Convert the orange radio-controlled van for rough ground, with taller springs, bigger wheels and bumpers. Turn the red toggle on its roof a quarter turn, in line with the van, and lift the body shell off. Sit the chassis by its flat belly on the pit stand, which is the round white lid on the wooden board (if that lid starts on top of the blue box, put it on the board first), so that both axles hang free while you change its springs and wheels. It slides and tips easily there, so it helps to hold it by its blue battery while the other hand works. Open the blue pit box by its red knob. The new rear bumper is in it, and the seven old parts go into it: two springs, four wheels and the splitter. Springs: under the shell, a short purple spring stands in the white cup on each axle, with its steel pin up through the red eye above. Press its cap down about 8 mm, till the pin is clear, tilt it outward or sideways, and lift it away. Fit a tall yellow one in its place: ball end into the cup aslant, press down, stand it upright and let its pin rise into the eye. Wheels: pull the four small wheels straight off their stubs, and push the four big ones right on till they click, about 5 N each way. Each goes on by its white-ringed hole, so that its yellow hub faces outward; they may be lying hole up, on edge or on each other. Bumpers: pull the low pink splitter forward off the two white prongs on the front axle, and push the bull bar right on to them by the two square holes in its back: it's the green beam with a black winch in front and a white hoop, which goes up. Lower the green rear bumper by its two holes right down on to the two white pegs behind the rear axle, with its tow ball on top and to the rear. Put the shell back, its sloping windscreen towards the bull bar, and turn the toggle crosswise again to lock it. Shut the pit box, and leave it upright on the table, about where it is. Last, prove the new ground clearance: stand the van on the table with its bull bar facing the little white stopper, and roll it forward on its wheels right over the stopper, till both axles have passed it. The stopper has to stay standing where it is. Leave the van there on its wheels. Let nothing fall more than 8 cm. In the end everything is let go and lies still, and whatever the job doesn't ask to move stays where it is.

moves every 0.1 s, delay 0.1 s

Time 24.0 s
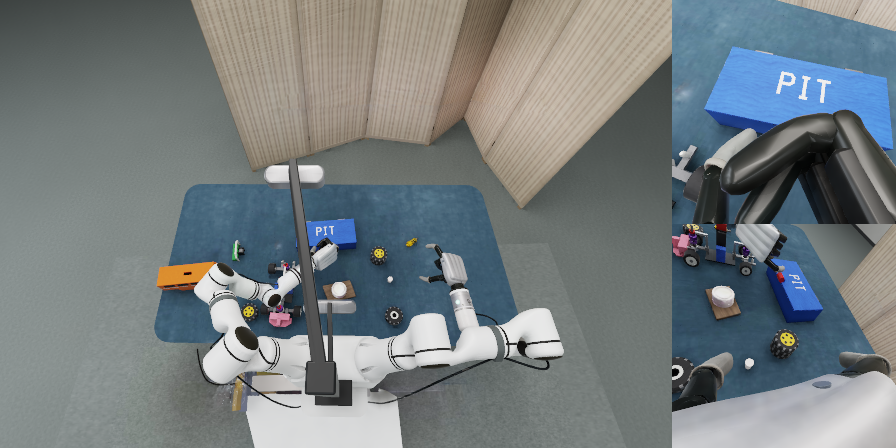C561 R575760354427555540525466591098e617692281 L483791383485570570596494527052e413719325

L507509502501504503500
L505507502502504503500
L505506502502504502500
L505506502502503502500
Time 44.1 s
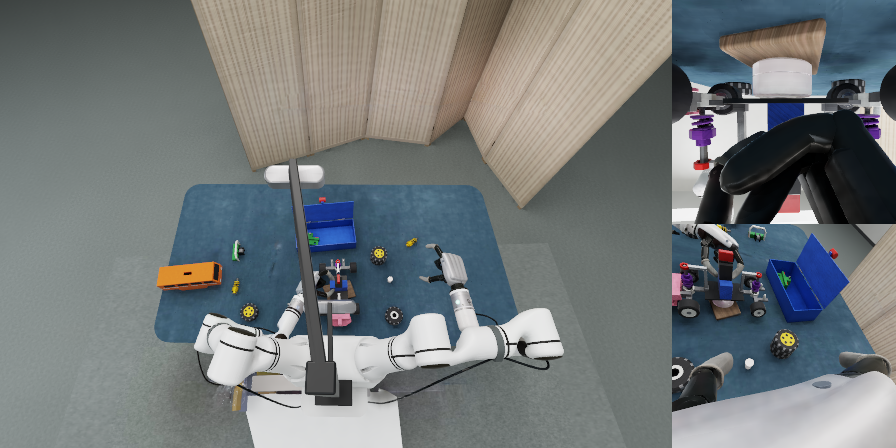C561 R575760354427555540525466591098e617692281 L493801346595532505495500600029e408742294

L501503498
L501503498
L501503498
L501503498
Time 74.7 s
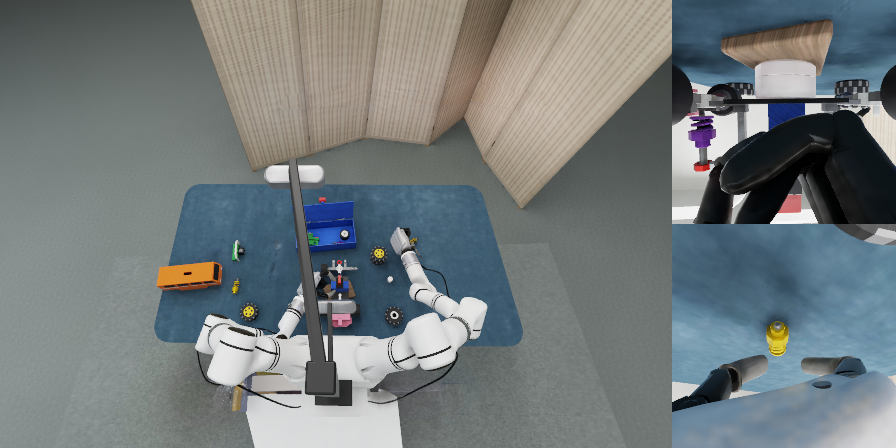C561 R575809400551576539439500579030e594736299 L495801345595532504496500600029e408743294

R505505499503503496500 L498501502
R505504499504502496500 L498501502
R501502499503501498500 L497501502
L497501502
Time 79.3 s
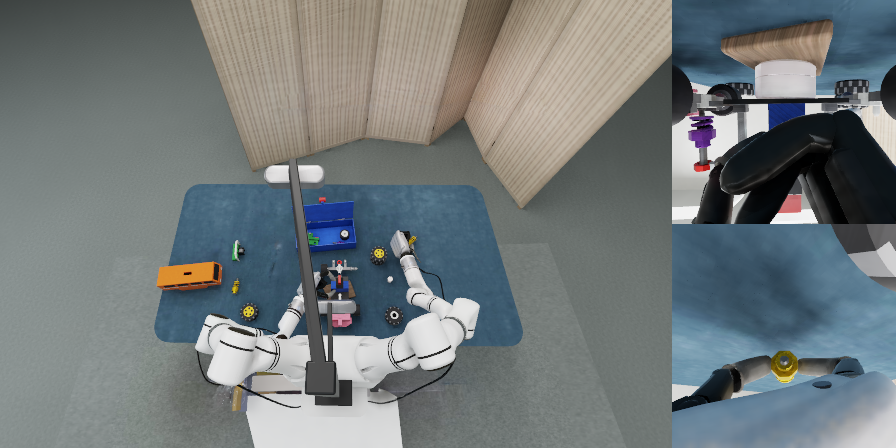C561 R575812399551577539440499580022e592737299 L495801345595532504496500600029e408743294

R490483495491499517490 L498501502
R491483495491498517490 L497501502
R492483495491498515490 L497501502
R492482496491498515490 L498501502
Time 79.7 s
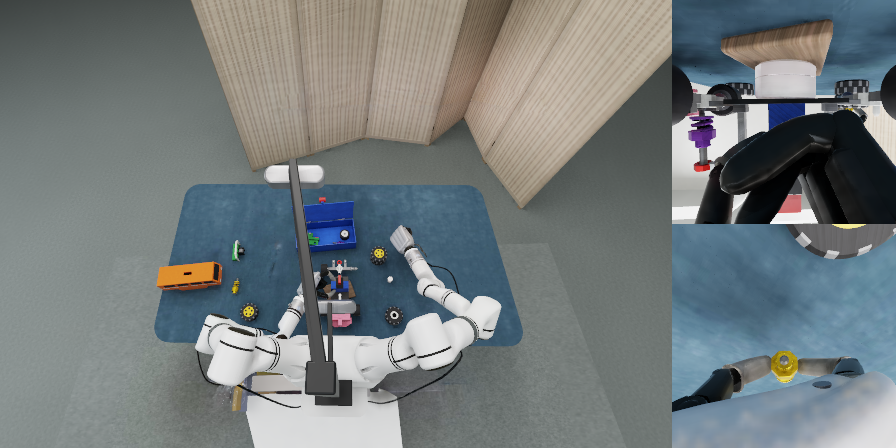C561 R570806396529592527439496579022e601727299 L495801345595532504496500600029e408743294

R490482496491498516490 L498501502
R492482497492497513490 L498501502
R492483496492497513490 L497501502
R491483496492496513490 L497501502
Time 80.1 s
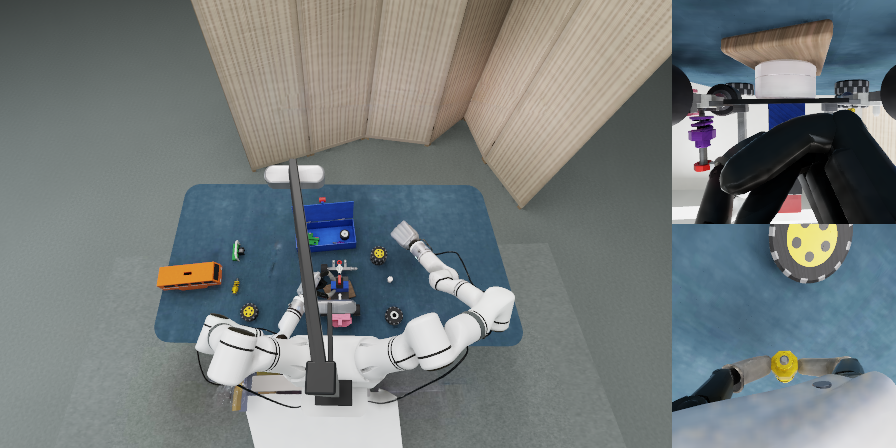C561 R565799393503599513440492580022e606715303 L495801345595532504496500600029e408743294

R492484497493496512490 L498501502
R491485497493496512490 L498501502
R487487495492497514490 L498501502
R486487494493497514490 L497501502
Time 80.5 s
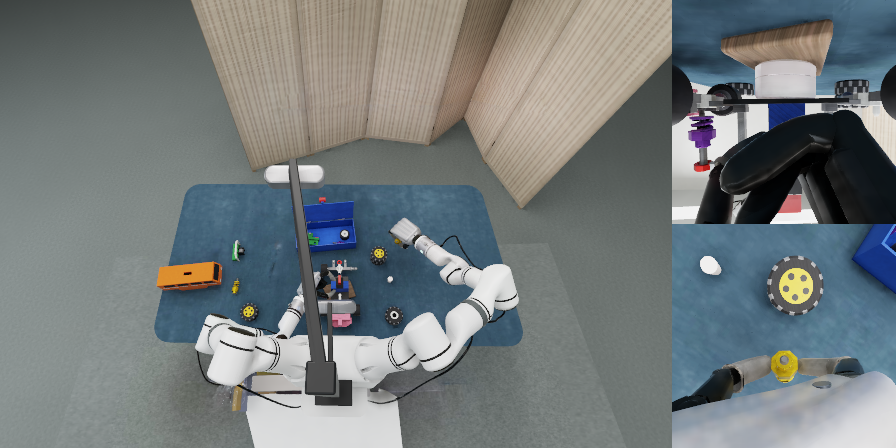C561 R559793391480598498440489579022e605702313 L495801345595532504496500600029e408743294

R482489492492497514490 L497501502
R480491491492497515490 L498501502
R476493490492497515490 L498501502
R471497487492498516490 L498501502
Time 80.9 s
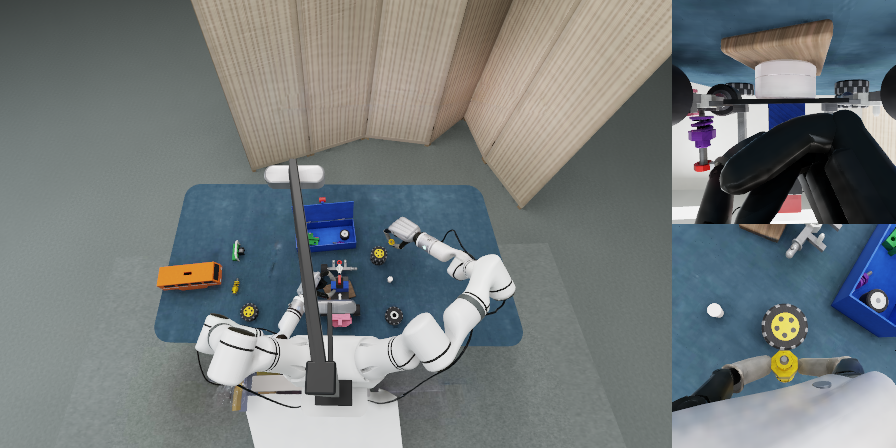C561 R551789387459590485441486579022e601699318 L495801345595532504496500600029e408743294

R466500485492498516490 L497501502
R466503484492498515490 L497501502
R474503488494498510490 L498501502
R474503488495498510490 L498501502
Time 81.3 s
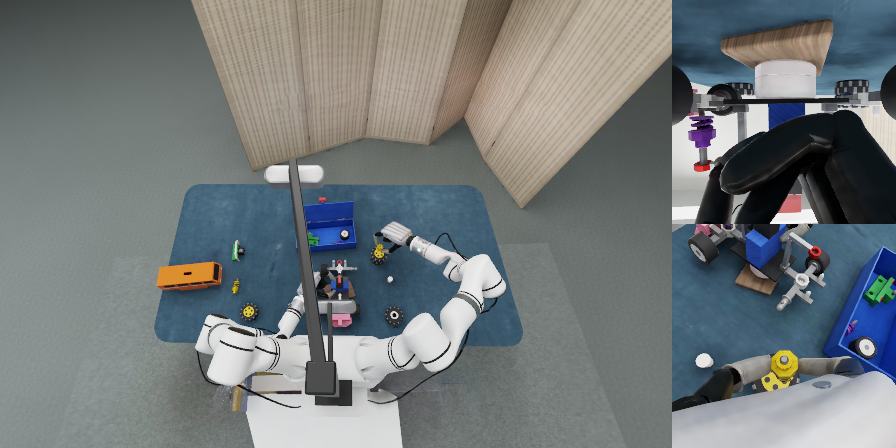C561 R539789381442577474442483580022e598705320 L495801345595532504496500600029e408743294

R469503487494498512490 L498501502
R471504486494498511490 L497501502
R471504486494498511490 L497501502
R469504486493499513490 L498501502
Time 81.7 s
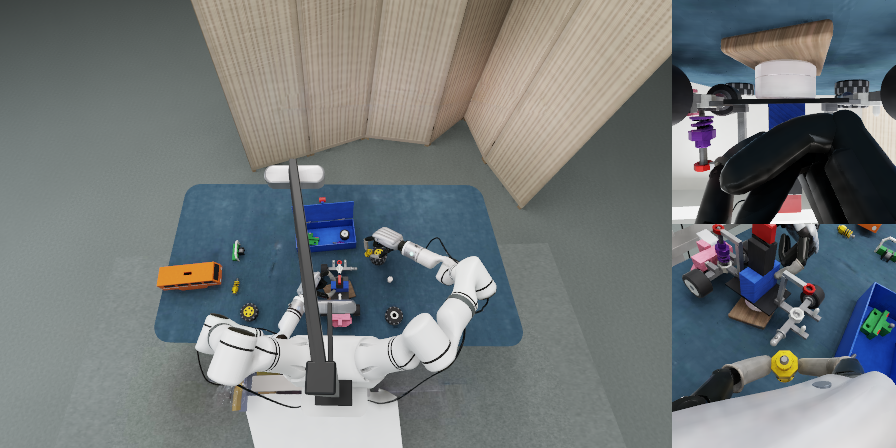C561 R528790376432566467443482580022e595711321 L495801345595532504496500600029e408743294

R471503486494499512490 L498501502
R473504488494498510490 L498501502
R475504490495499509490 L497501502
R476504489496499508490 L497501502
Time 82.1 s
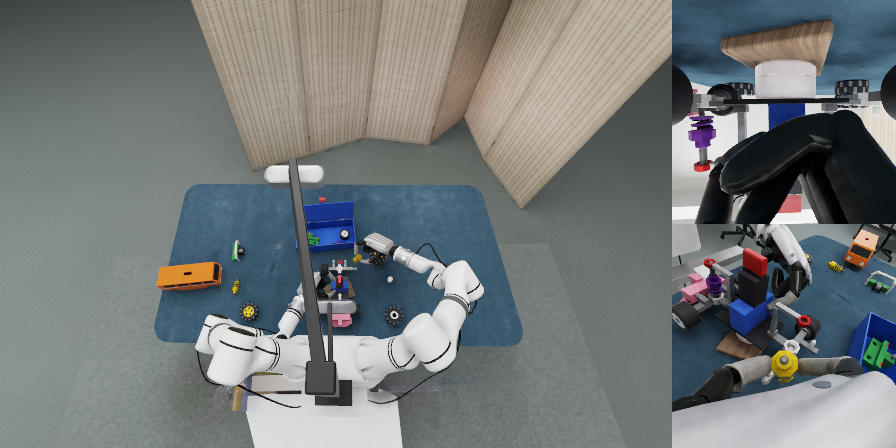C561 R519791372424552461445481581022e590718321 L495801345595532504496500600029e408743294

R480502491496499508490 L498501502
R488501495497500505490 L498501502
R490504497 L498501502
R491505498 L497501502
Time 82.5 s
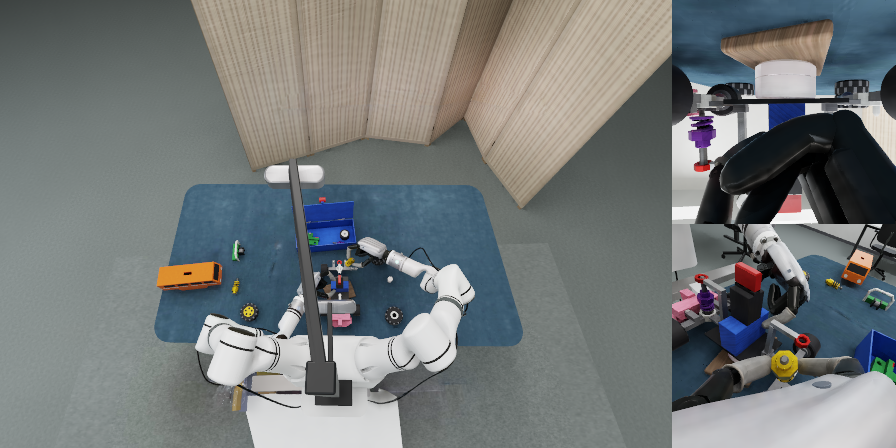C561 R512792368421544457445480581022e586724321 L495801345595532504496500600029e408743294

R491505499500500501490 L497501502
R492504500 L498501502
R492503500500500502490 L498501502
R492503499 L498501502
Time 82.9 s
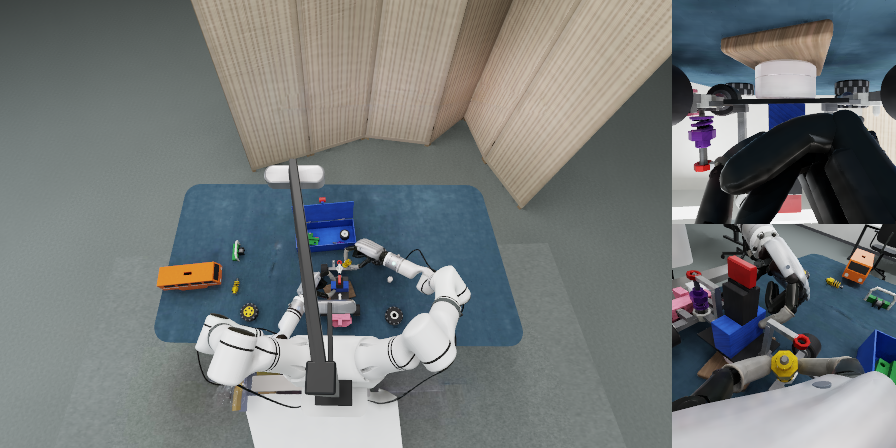C561 R509795368421543457445480581022e584727321 L495801345595532504496500600029e408743294

R493503499 L497501502
R495501499 L497501502
R497500500 L498501502
L498501502
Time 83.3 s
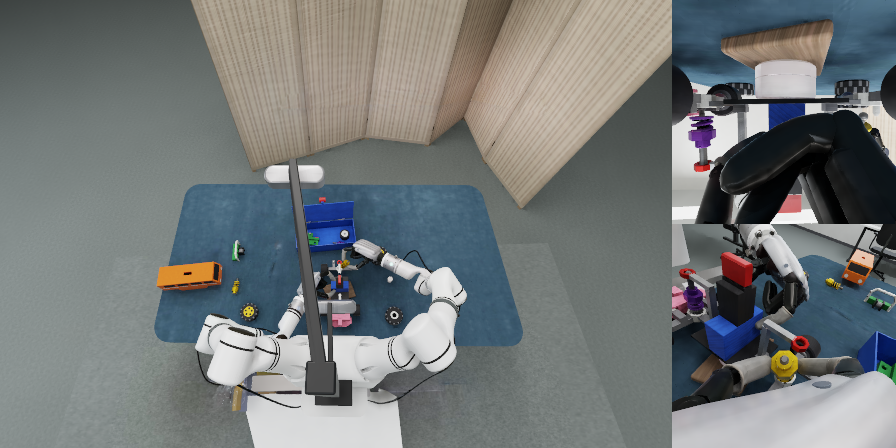C561 R507796368420542457446480581022e582729320 L495801345595532504496500600029e408743294

L498501502
R499499499 L497501502
R499499499 L497501502
R499499500 L498501502
L498501502
L497501502
L497501502
L498501502
L498501502
L498501502
R498503500499500500490 L497501502
R496506500498499499490 L497501502
R495508499499499497490 L498501502
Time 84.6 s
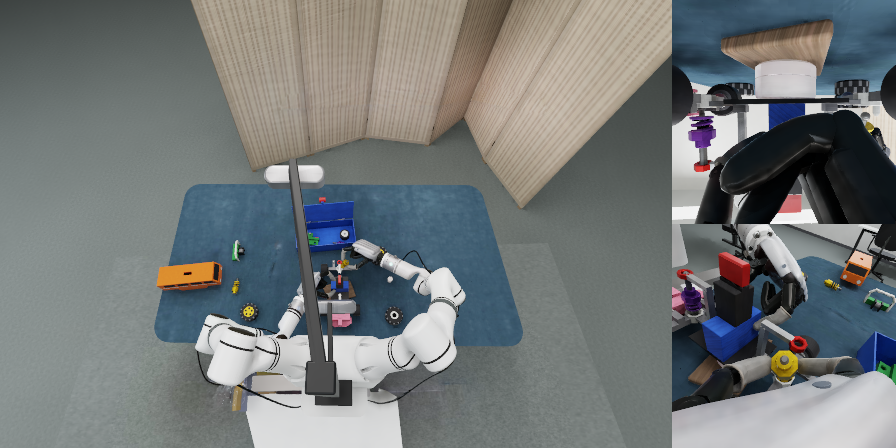C561 R506796368420541457446480582022e581729320 L495801345595532504496500600029e408743294

R495510499500500495490 L498501502
R495508499500500495490 L497501502
R497506501500500495490 L497501502
R498505500500500496490 L498501502
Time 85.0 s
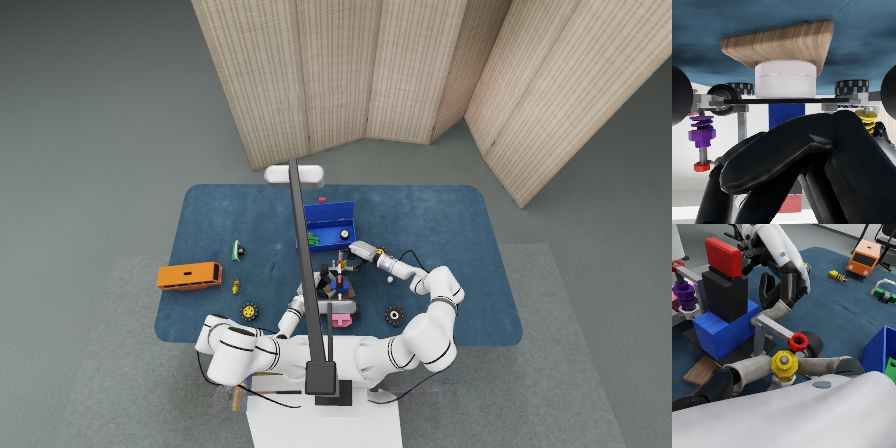C561 R504800367422546457445483581022e581728321 L495801345595532504496500600029e408743294

R498504500500500495490 L498501502
R497504500500500492490 L498501502
R497503500499499490490 L497501502
R498501500499500489490 L497501502
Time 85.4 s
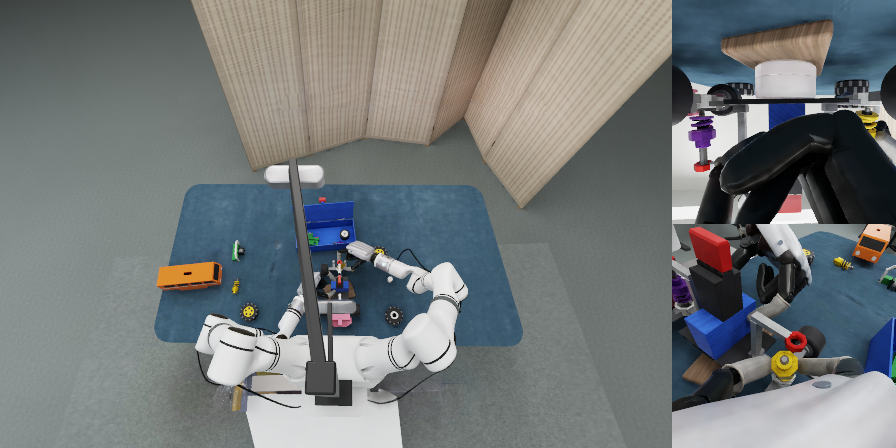C561 R502801367427552457443488581022e583724323 L495801345595532504496500600029e408743294

R498500500500500488490 L498501502
R498499500499500488490 L498501502
R498500500499500488490 L498501502
R498500500499500488490 L497501502
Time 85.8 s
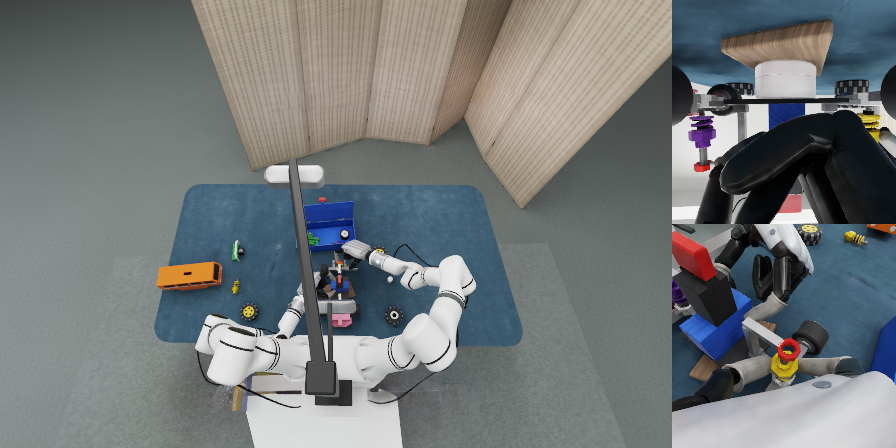C561 R501801368437564457441497581022e586717325 L495801345595532504496500600029e408743294

R500500500498500493490 L497501502
R501499500 L498501502
R502501499 L498501502
R502501499 L498501502
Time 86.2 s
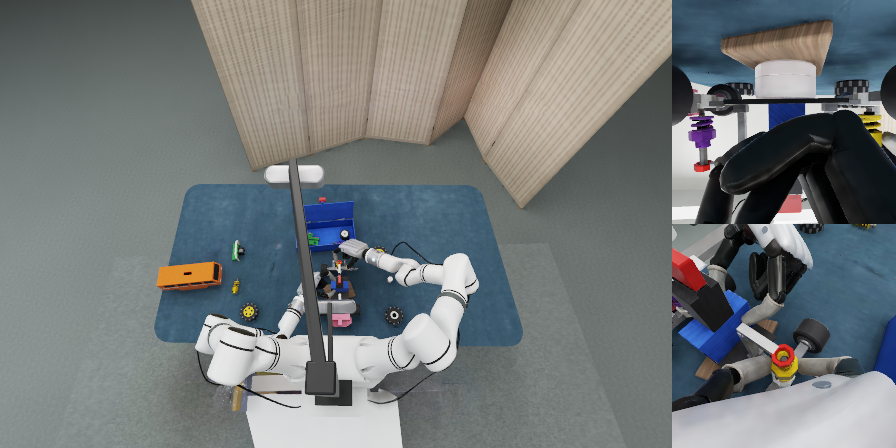C561 R500801368442568456441502581022e587715325 L495801345595532504496500600029e408743294

R502502499 L497501502
R502502499 L497501502
R501502499 L498501502
R501501500 L498501502
L498501502
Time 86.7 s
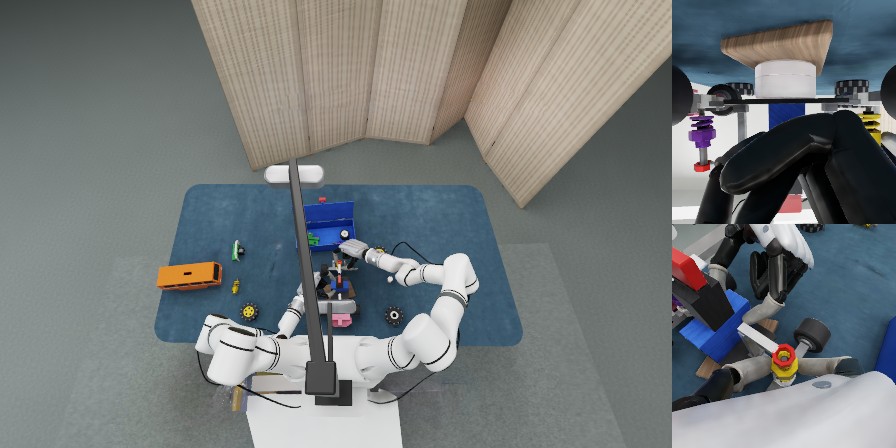C561 R500801368442569456441502581022e587715325 L495801345595532504496500600029e408743294

L497501502
L497501502
L498501502
L498501502
R501499500 L498501501
R501497500 L497501502
R500496500 L497501502
R500496500 L498501502
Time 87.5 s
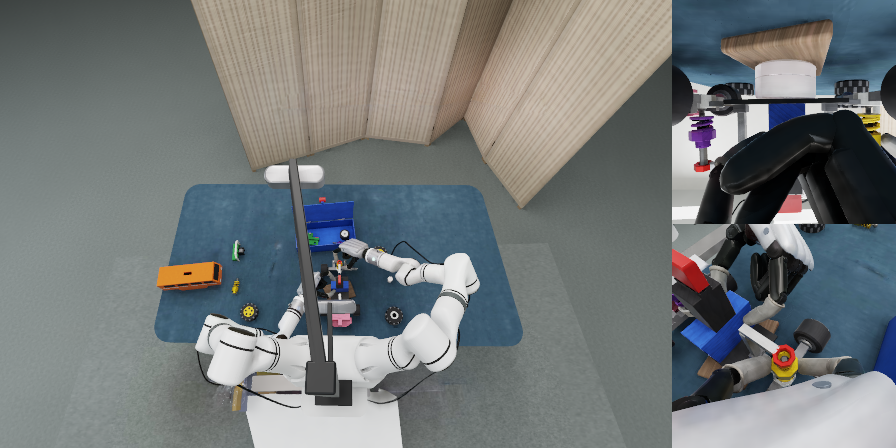C561 R500800368442569456441503581022e588714325 L495801345595532504496500600029e408743294

R500497500500501500520 L498501502
R500499500500501500520 L498501502
R500499500500501501515 L497501502
R498497501501500501505 L497501502
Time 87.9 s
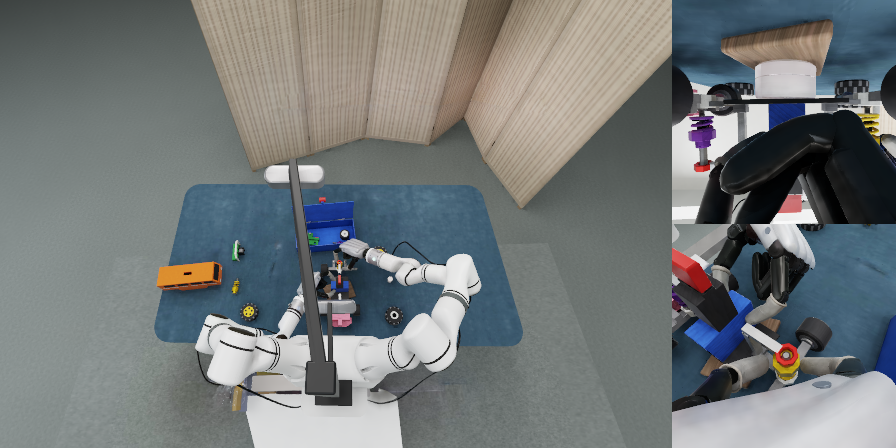C561 R501800367443569456442504581029e589714325 L495801345595532504496500600029e408743294

R497497501 L498501502
R498498500 L498501502
R498498500 L498501502
R498499500 L497501502
